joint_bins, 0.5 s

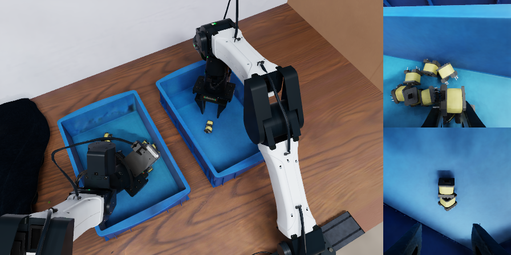R joints -6 138 123 -85 -8 38, 426 -277 83, -15 15 -98, -71 -71 0, 38. L joints -30 116 57 17 22 38, 381 -51 53, 40 -67 -62, -92 -29 -27, 15. Camera -16 12 834, 47 -24 -85, -46 -89 0

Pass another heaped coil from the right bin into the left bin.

128 127 123 132 128 127 105 128 129 128 128 128 128 25
